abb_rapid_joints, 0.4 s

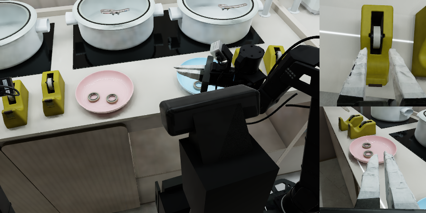R joints 15 110 -34 -77 42 0, 375 -108 174, 52 85 0, 85 -52 -1, 10. L joints 9 119 -89 17 -7 5, 504 401 106, 68 2 -73, 3 -100 0, 28. Camera -124 101 658, 61 -18 -77, -28 -96 0
T_ROB_R: MoveAbsJ [15.3,109.9,-34.0,-76.6,42.3,-0.3], vmax, fine, tool0;
T_ROB_R: g_MoveTo 10.2;
T_ROB_L: MoveAbsJ [8.8,119.1,-89.3,16.9,-6.6,5.1], vmax, fine, tool0;
T_ROB_L: g_MoveTo 27.6;

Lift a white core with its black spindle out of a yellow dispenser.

T_ROB_R: MoveAbsJ [15.3,109.9,-34.0,-76.7,42.3,-0.3], vmax, fine, tool0;
T_ROB_R: g_MoveTo 9.5;
T_ROB_L: MoveAbsJ [8.7,119.4,-89.3,16.7,-6.5,5.0], vmax, fine, tool0;
T_ROB_L: g_MoveTo 27.0;
